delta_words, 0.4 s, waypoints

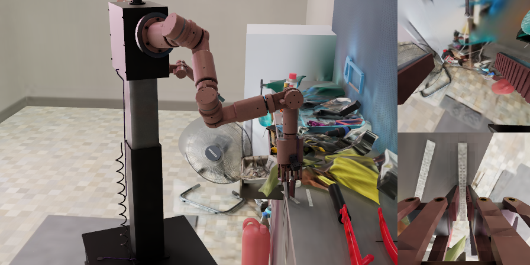R 305 736 1428, 4 99 -13, -96 0 -28, 10. L 126 754 2633, 68 67 30, 37 4 -93, 81. Base. Camera 928, 0 34 94, 100 0 0

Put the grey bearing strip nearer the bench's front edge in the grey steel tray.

R left 1 away 4 tipnear 14 ccw 1 tipright 4 close 4 L left 1 down 1 tipaway 0 B500500500
